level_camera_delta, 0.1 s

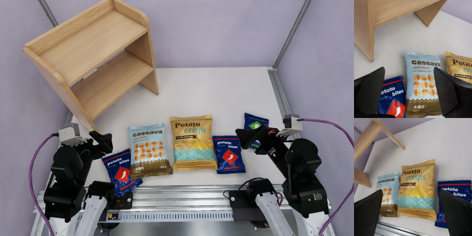R 234 644 336, -33 19 92, 83 52 19, 87. L -286 691 341, 0 24 97, 93 -35 9, 74. Camera 963, -1 85 52, 100 1 0

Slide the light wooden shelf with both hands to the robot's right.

R481507538503499516500 L493497503504498503487
